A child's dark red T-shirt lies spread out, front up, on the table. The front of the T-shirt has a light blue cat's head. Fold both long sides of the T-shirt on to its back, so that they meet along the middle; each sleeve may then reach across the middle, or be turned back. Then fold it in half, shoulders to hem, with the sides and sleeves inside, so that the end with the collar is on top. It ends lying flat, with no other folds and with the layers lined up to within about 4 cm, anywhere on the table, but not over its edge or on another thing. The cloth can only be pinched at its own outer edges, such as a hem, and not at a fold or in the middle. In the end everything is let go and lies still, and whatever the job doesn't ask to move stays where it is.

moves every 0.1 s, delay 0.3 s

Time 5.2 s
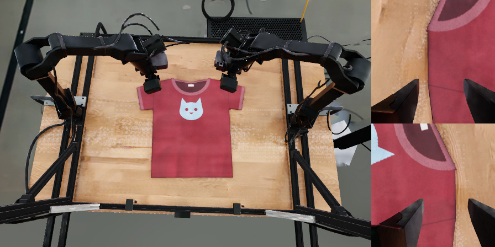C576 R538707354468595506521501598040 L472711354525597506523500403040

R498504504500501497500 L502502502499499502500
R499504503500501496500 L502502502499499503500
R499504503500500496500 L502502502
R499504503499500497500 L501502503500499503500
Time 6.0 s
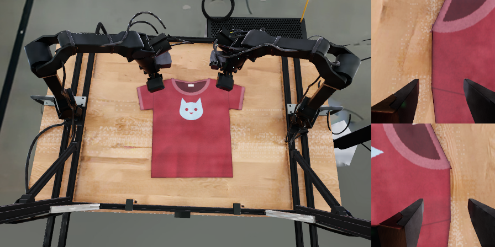C576 R537710356476597505522500598040 L473713356519598505524500403040

R499503503500500497500 L501502502499499502500
R500503502 L501502501
hold
hold
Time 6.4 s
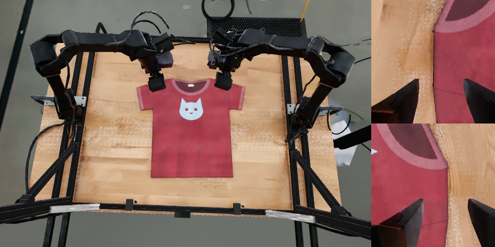C576 R536711357480598505522500597040 L474714357516599504524500403040

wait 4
R498506500 L503505502
R497512501 L505509503
R497515501 L507511503
R498514501 L506510503500501501500
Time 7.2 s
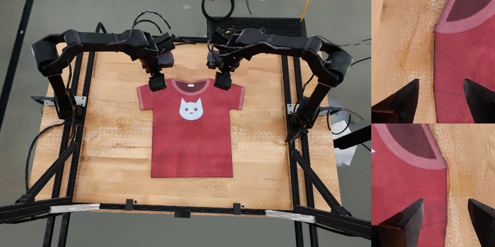C576 R536712357481598504522500598040 L474714357515599504525500403040

R498512501 L506509503
R499507500 L504505501
R499506500500499499500 L504505501
R499508500 L504506501
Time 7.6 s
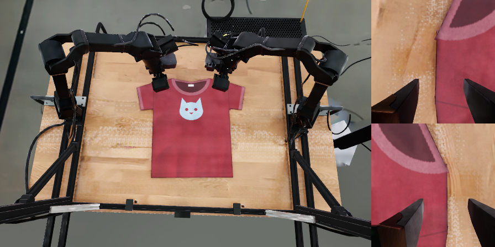C576 R535718358481598505522500598040 L476718358515599503525500403040

R498508501 L505506502
R498508501 L504505501
R498507501 L504505501
R499507500 L503505500
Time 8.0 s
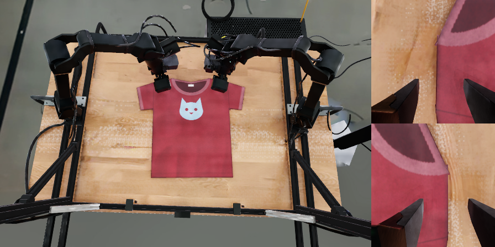C576 R535721358482598504522500598040 L478721359514599503524500403040

R499506501 L503504501
R500505500 L503504501500501499500
R499504500 L502504501
R499505500500499500500 L502504501
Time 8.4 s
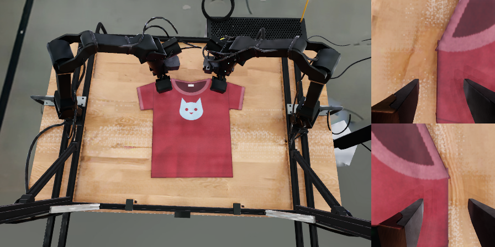C576 R534724359482598504521499598040 L479723359514599503524500403040

R500505500 L501503501
R501505500 L501503500
R500504500 L501503500
R500504499 L500505500
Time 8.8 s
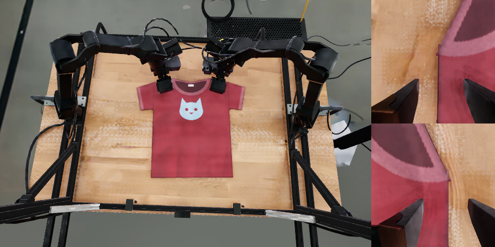C576 R534725359482598504521499598040 L480725359515599504524500403040

R500504500 L500506499
R501505499 L500505499
R501505500 L500505499
R500505500 L499505500
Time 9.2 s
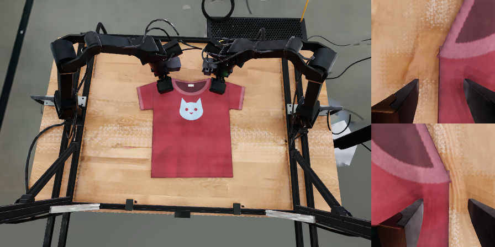C576 R534727359482598504521499598040 L480726359515599504524500403040

R500504499 L500503500
R501503499 L500502499
R501503499
R502503499499500500460 L500501500500500501460
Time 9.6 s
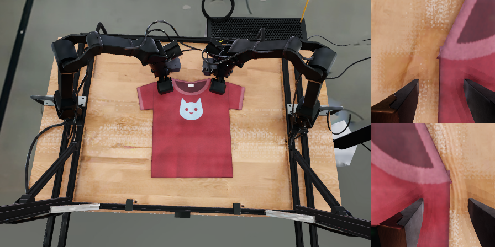C576 R533728359481598505521499598040 L480727359515599504524500403040

R501503499499500500460 L500500500500501500460
R502504499500500499472 L500501500501501500474
R503504499500500498488 L499501500500500500489
R502503499500500499488 L499501500500500501489
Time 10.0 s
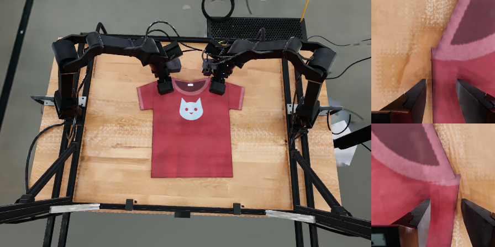C576 R533728359480598504520500598020 L481727359515599503523499403019

R503503499499500499488 L499501499500500501489
R503503499
R503503499
R502503499
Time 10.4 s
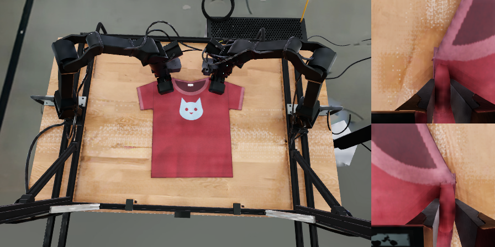C576 R533728359480598505520499598012 L481728359516599504523500403012

R503504498
R503503499
R502503498
R502503499
R503503499
R503503499
R503503499
R503503499
R503503499
R502502499
R503504498
R502503499
R501501504500501499490 L499498506500501499490
R501499509 L498496512
R499499512501501500490 L498495515501501499490
R499498512 L499494516502501499490
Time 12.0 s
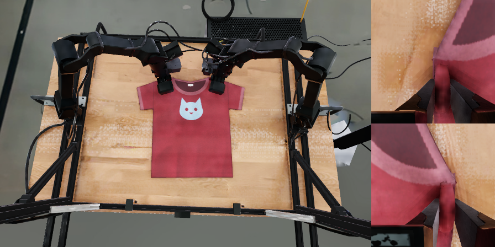C576 R532728359480598504520500598012 L481728359515599504523500403012

R497497512501501500490 L499494515502501498490
R497496513502502501490 L500493515502502498490
R496495513 L499493516502501498490
R497496511 L501492515502501498490
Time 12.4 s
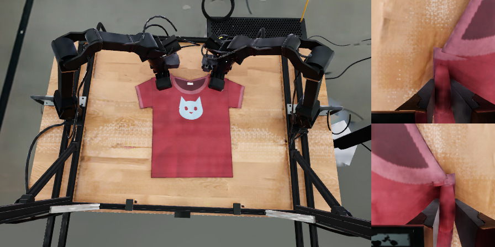C576 R533727364481598505522499598012 L479727364515599504522501402012

R497492509501500502490 L500490512501501497490
R498489508501500503490 L501485510502502496490
R498486507501500503490 L500484508501502496490
R497485507501500503490 L500484507501502495490
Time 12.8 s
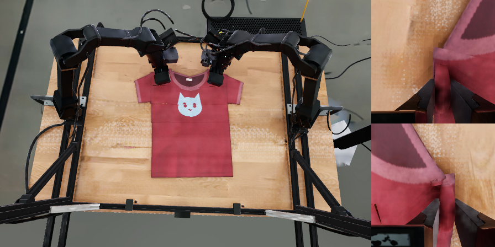C576 R532726369480598508523497597012 L478726370516599505520502402012

R497486507500500503490 L500484508501502495490
R498486508500500504490 L500483509501502496490
R498487507500500504490 L500485508501502496490
R499487501501499503490 L501485502502501496490
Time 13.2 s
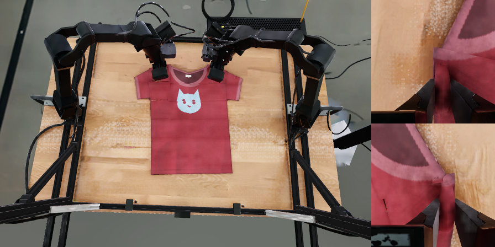C576 R531721372477597509524497597012 L477721373521598505518502402012

R500486496502499502490 L502484496503501496490
R500486493502499502490 L501484494502501497490
R501487494502500502490 L501484494502501497490
R500486493502499502490 L501484494503501497490
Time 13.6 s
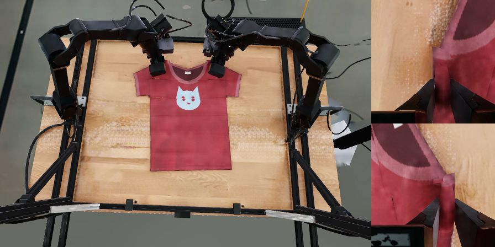C576 R531716373472596510523497597012 L477716374525597506516502401012

R500486493502499502490 L502484493503501496490
R500486494502499502490 L502483494503500496490
R500487494502500502490 L501484495502500497490
R501488493502500502490 L501486493502500497490
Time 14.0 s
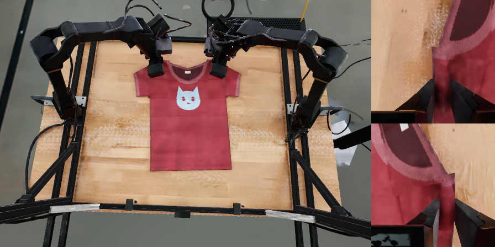C576 R530711371469594512522495597012 L476711371528596508514504401012

R501489491502501502490 L501487492503500497490
R501489490503501502490 L501487490503499497490
R500488489503501502490 L501486490504499497490
R500488490503501503490 L501486490504499497490
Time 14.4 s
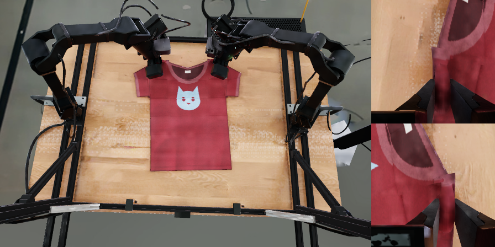C576 R530706368467593515522492597012 L476706368531595510514506401012

R500489490503501502490 L501487490503499497490
R501489489503501502490 L502487491503499496490
R500489491503501502490 L502487491503499497490
R501492489502500502490 L501489490503499497490
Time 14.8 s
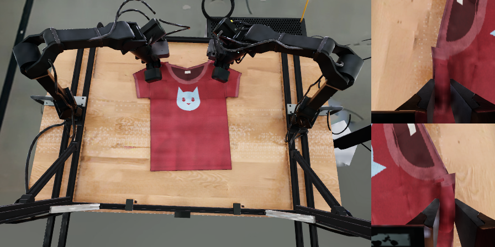C576 R530701364465592519523489597012 L476702364533593515515510402012

R501492488502501502490 L501490488503499497490
R500492487502501502490 L501491487502499497490
R500493487502501502490 L501491487502499497490
R501493487502501502490 L501491487502500496490
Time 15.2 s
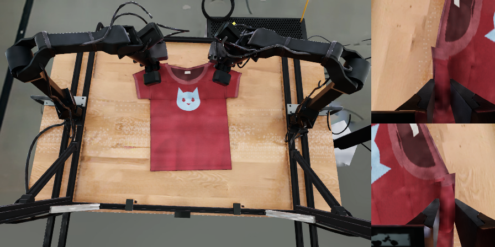C576 R530697360463590523524486596012 L476698360536592519517513402012

R501492487502501502490 L501490487503500496490
R500493487502501502490 L501491488503499497490
R500494488502501502490 L501491489502498497490
R501495487502501502490 L501492488502499497490
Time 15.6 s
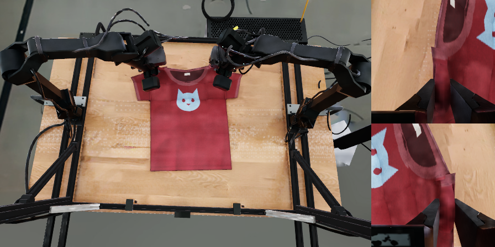C576 R530694355461588526526483595012 L475696354539590521518515403012

R500495486502501503490 L500494487502499497490
R501496485 L501495486502499497490
R500496486501501502490 L501494487501499496490
R501496486501501502490 L501493486501499496490
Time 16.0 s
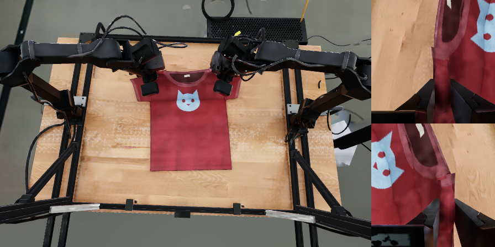C576 R530692350459586529527481594012 L475694349540588525519518404012

R500496486502501503490 L501494486502499496490
R500497485502501503490 L501494485502499496490
R500497487502501502490 L501494487502499496490
R501497486502501502490 L502495487503499497490
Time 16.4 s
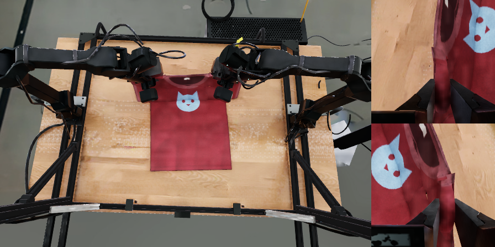C576 R530691344457584531529480594012 L475693343543586527521519404012

R501498486503501502490 L501496486504499498490
R501499485504501501490 L501496485504499497490
R499498485505501502490 L501496486504499497490
R500499485504501502490 L501497486504499497490
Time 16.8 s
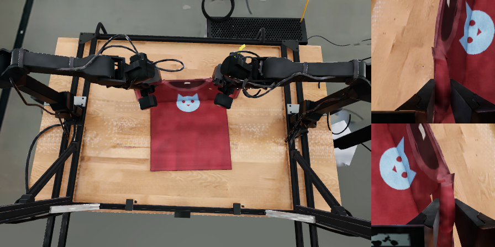C576 R530690338455582535531478593012 L475692338545584531523523405012

R501499485504501501490 L501496486504499497490
R500498485504501501490 L501497486504499497490
R500499489503501501490 L501496488503499498490
R500500488504502501490 L501497488503498498490
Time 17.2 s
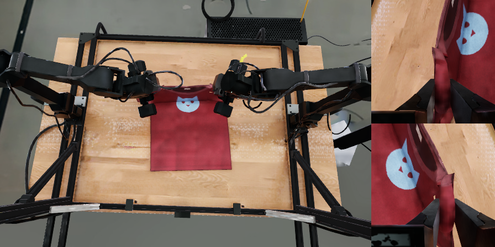C576 R529689332454579540532473591012 L474691332547580536524528407012

R500500487505502501490 L501497487505498498490
R500500485506502501490 L501498486506498498490
R500500485505502501490 L501498486505498498490
R500500485505502501490 L502498485505499498490
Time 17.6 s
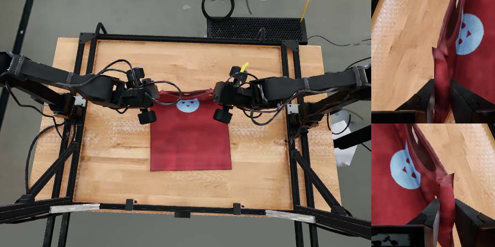C576 R529689327453576545534468588012 L474691327548577542526533409012

R500499486505502501490 L502497486505498498490
R500499489505501500490 L502497489504499498490
R500498489504501500490 L501496489503499498490
R500498488 L501495487
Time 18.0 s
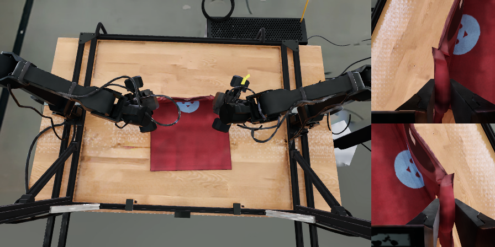C576 R529689321454572552537462585012 L474691321548573549529540413012

R500497485502501500490 L501495485502499499490
R500497485503501500490 L501495485502499499490
R500496486503500500490 L501495485503499499490
R500497486503500500490 L501495485
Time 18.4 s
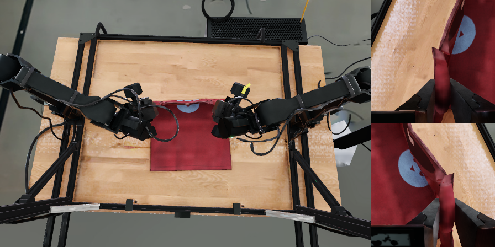C576 R529689316455569556538458582012 L473691316548570553530544415012

R500497485 L501495485502500499490
R500497486502501500490 L501495486502500499490
R500495486501500499490 L502493487501500501490
R500493487500499497490 L501492486499501503490
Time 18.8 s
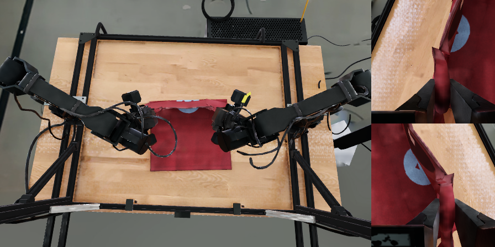C576 R528688310456567559538454580012 L473690311548567556531547417012

R500493487499498496490 L500491486499502503490
R501494486499498496490 L500491485498502503490
R501494486499498495490 L501491485498502503490
R501494486499498495490 L501491486498502504490
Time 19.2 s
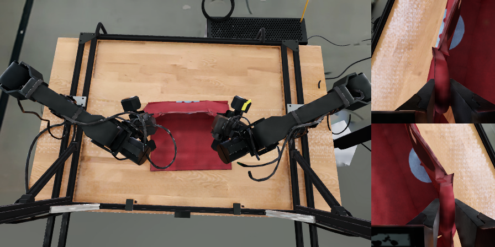C576 R528686305457568560536452580012 L473688305546568557528550418012

R501496492499499497490 L501494491
R501494495499497492490 L500492493499503507490
R501491494499494486490 L499489494499506513490
R502489498500492483490 L500488497500508516490
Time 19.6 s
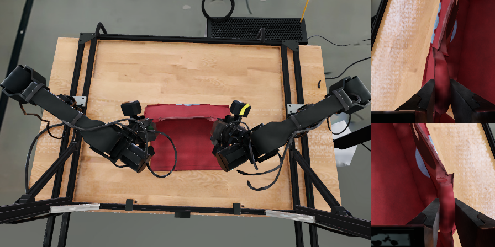C576 R528683300460571558531451582012 L473685300544571555523551417012

R502491502501491483490 L500489500501508516490
R501491505503491484490 L501488503502509515490
R501490507505491484490 L500487506504509515490
R501489508506491487490 L501487508506509512490
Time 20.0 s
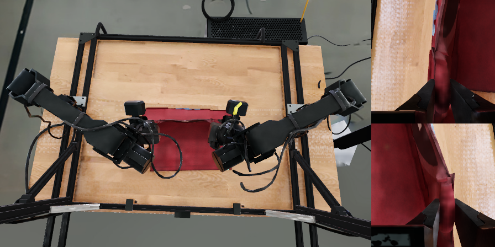C576 R529680298469578554516448584012 L473682299534578553507554416012

R501489509507491490490 L501487510507509510490
R500491508506493492490 L500489508505507507490
R499491509506494495490 L500489509505506504490
R500491511507493497490 L501488510506506502490
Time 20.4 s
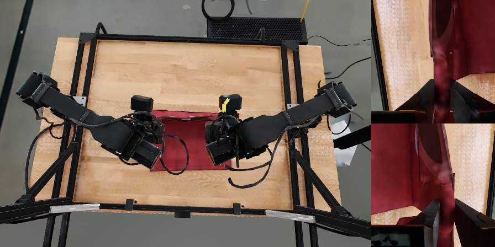C576 R529676301478580556494442581012 L473678301525580555486559421012

R501490512508493498490 L502487511507507501490
R501492509506494498490 L501489509506506500490
R501492509505495500490 L501491509506506499490
R501491511506494501490 L501489510506506499490
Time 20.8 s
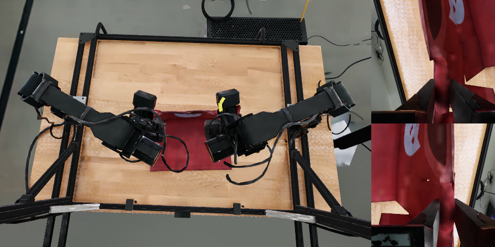C576 R529672306478576561482435574012 L473674305525576560475565428012

R500491512507494501490 L500488511506506498490
R500490512507494500490 L500487512506506498490
R500494507505496500490 L501492507504504498490
R501494507504497501490 L501492507503503498490
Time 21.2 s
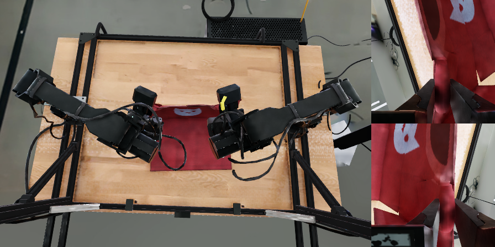C576 R529669310474571565476430567012 L473671309530570564468571437012

R501492510504496502490 L501490510503503497490
R501490512504496502490 L501487512503504497490
R500490512505495502490 L501488512504504497490
R501490512505496501490 L500487511504504497490
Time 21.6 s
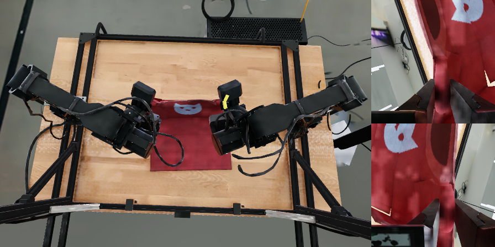C576 R529666313469566568473425560012 L473668312535566567466575444012

R501491511504496501490 L500488510504504497490
R501491510503496502490 L501488510503504497490
R500491510502497502490 L501488511502503497490
R500490511502497502490 L500487511501503497490
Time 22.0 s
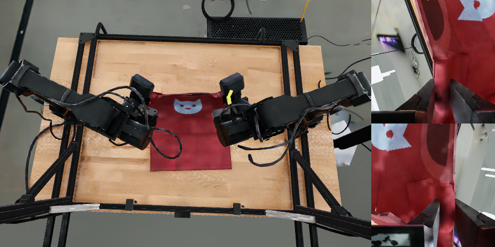C576 R529662318463561570470421553012 L474664317541561568465579450012

R501490512502497502490 L500488511501503497490
R501489511502497502490 L500487511501503497490
R500490511502498502490 L500488511501502497490
R500490511502498502490 L501487511501502497490
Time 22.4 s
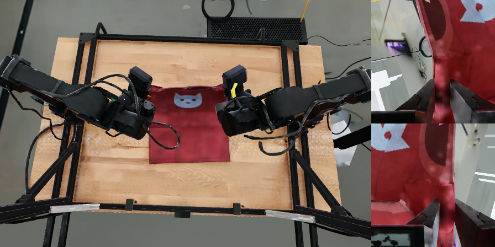C576 R530658322459558571470418549012 L474660321546558568465582454012

R501491511502498501490 L501488510501502497490
R501490511502497502490 L500488510501503497490
R501491510501497502490 L500487510501503497490
R500489510501497503490 L500487511502503497490
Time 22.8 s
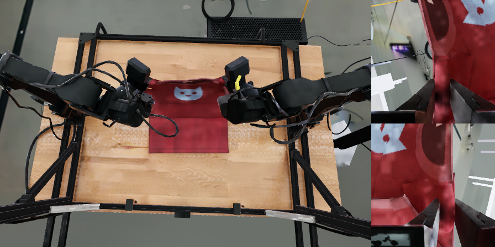C576 R530654327455554571471416546012 L474656326549555567466583457012

R501489510502497502490 L501487510502503497490
R501490510502498502490 L500486511502502496490
R501491510502498502490 L500486510501503497490
R500489511502497503490 L500487511501503497490
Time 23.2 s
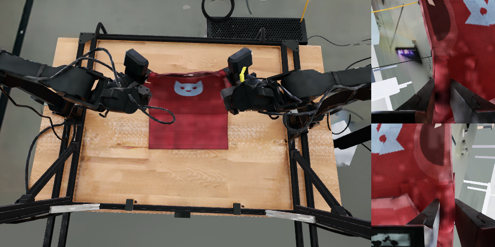C576 R530650331451551570471414543012 L475652330553552566466585460012

R500490510501497502490 L500487510501503497490
R500490508502497502490 L500487509502503497490
R501488508503497503490 L500485508502503496490
R501487508503496503490 L500485508503504496490
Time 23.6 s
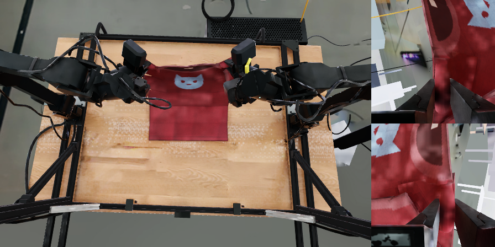C576 R530646336447548570473412539012 L475648334557549565467587463012

R501487508503496502490 L500484509503504496490
R500487508503496502490 L500484508503504496490
R500487508503496503490 L500484508503504496490
R501488508503496503490 L500484508502504496490
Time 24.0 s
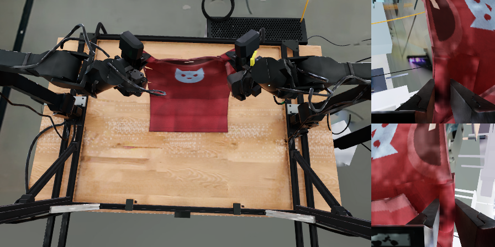C576 R530642339442543569474410534012 L475644338562545564469589468012

R501492505502497502490 L499488506501502497490
R500492504502497501490 L499487504502503497490
R500489505503496502490 L499484505504504496490
R501486507504495503490 L500483507504505496490
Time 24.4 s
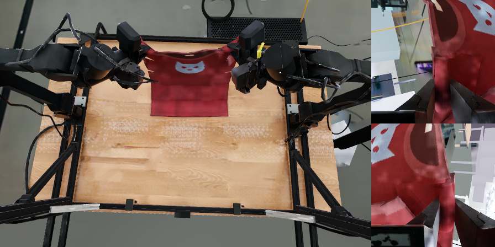C576 R531637342438538568475408529012 L475639341566541562470591472012

R501485507505495504490 L500483507504505496490
R500486506504495503490 L499482507504505495490
R500490504503497502490 L499486504503504496490
R501489504504496503490 L500486504504505496490
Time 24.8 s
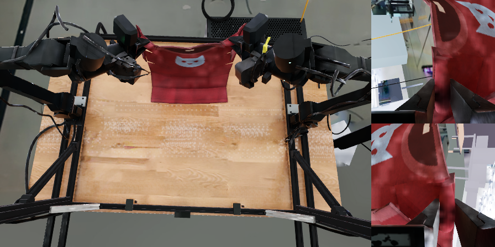C576 R531632345433533566476406524012 L476635343571536560472593477012

R500487504505494504490 L500484505505506495490
R500485506506492505490 L499482506506507494490
R500487505505493505490 L499484504505506495490
R500488504506492504490 L499483504505508494490
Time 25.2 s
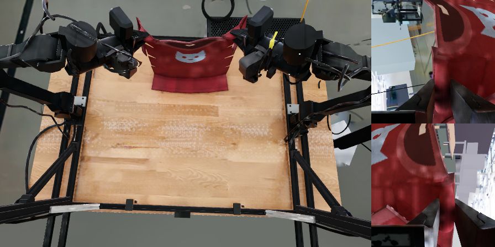C576 R531628347428527564479404517012 L476630345576530557475595483012

R500487504507491505490 L499482505506509493490
R500486504507490506490 L500482504507510493490
R499486503507489506490 L500481503507511492490
R499485503507488506490 L500481504507512492490
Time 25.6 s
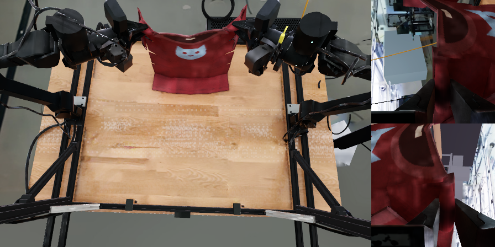C576 R531623349420518558484402507012 L476625348583521551480598492012

R499488502506490505490 L499484502506510494490
R499488502506489505490 L499484502506511493490
R499486503506487506490 L500483503507513492490
R500490501504490505490 L500486501505510494490
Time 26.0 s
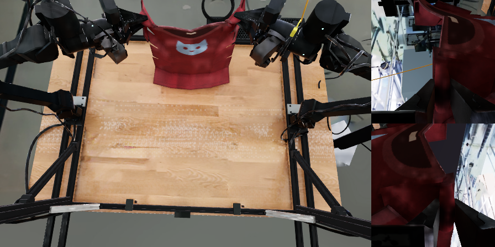C576 R530617351412506546491400496012 L477620350592510538488599502012

R499492500504489505490 L500487500504511494490
R498491502504486506490 L501487503504513493490
R497489503503482507490 L502486502504517492490
R497490502502482507490 L502487500503518492490
